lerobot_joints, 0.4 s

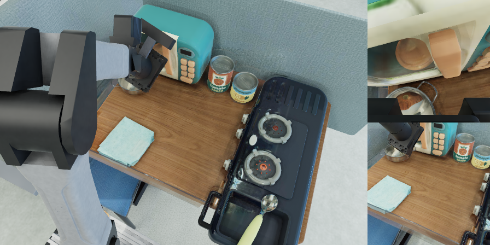R joints 20 110 65 -5 10 29, 426 144 30, 64 4 -77, -16 -97 -19, 28. Camera 37 -150 607, 47 21 -86, 41 -91 0
{"j1.pos": 19.7, "j2.pos": 110.5, "j3.pos": 64.6, "j4.pos": -5.4, "j5.pos": 10.1, "j6.pos": 29.4, "grip.pos": 38}

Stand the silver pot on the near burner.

{"j1.pos": 19.7, "j2.pos": 112.3, "j3.pos": 64.2, "j4.pos": -5.2, "j5.pos": 10.6, "j6.pos": 29.0, "grip.pos": 38}
